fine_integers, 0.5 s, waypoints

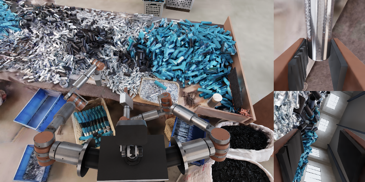R 497 47 142, 100 -1 -1, 1 37 93, 38. L 640 291 37, -1 1 -100, -99 -15 1, 21. Camera -149 -18 1222, 51 -1 -86, -2 -100 0
49715,4685,14207,9369,13701,9179,3750,64014,29100,3724,23779,-20483,-206,2093

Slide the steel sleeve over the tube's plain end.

49806,4485,14262,9335,13693,9189,3800,63236,24643,8651,29318,-11186,-698,0
